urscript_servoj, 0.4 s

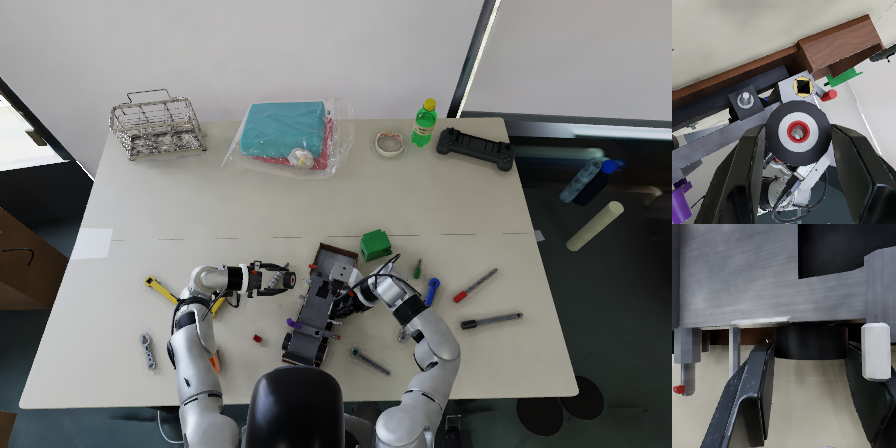R joints -62 -42 51 20 33 54 64, 298 -60 32, -11 61 -79, 87 -32 -37, 39. L joints -78 35 -149 66 60 64 66, 356 68 71, 13 -88 -45, 90 -9 44, 39. Camera -5 -37 995, 48 -2 -88, -3 -100 1
servoj([-1.0813, -0.7300, 0.8827, 0.3421, 0.5828, 0.9390, 1.1093]) # right
rq_move(134) # right
servoj([-1.3561, 0.6187, -2.6041, 1.1500, 1.0455, 1.1190, 1.1575]) # left
rq_move(134) # left

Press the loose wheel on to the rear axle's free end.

rq_move(255) # right
servoj([-1.4297, 0.5892, -2.6079, 1.1012, 1.5069, 1.0506, 0.9340]) # left
rq_move(255) # left
